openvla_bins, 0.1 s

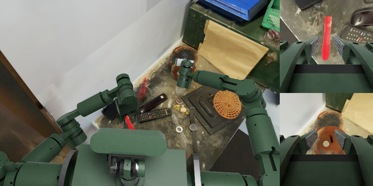R 252 -183 1346, 11 -16 98, 99 15 -9, 53. L -55 151 1190, 4 60 80, 89 -38 24, 44. Camera 1145, 0 -53 -85

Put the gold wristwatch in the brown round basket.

128 128 128 128 128 128 162 128 126 125 128 128 128 170
